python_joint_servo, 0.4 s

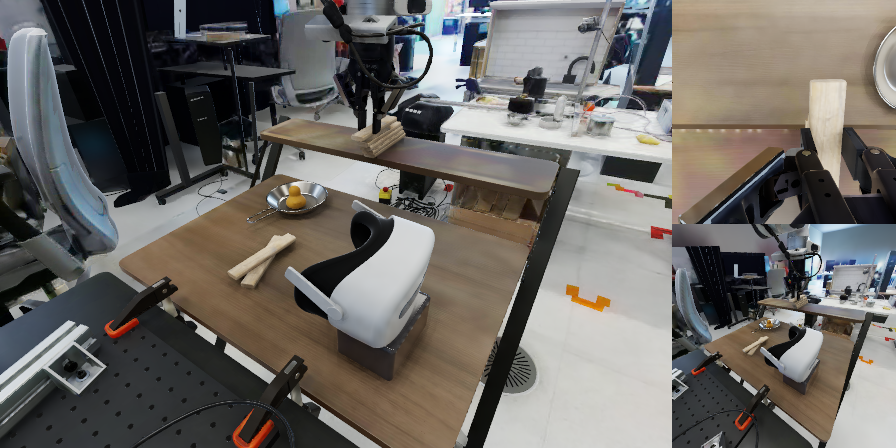R joints 0 43 2 -74 -1 117 -1, 737 27 197, -2 1 -100, -7 100 1, 23. Camera 196 -318 404, 65 52 -55, 60 -80 -4
arm.servo_j([0.009, 0.759, 0.036, -1.300, -0.019, 2.044, -0.024])
arm.gripper.move(0.023)

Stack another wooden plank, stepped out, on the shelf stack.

arm.servo_j([0.019, 0.764, 0.030, -1.310, -0.026, 2.076, 0.001])
arm.gripper.move(0.000)
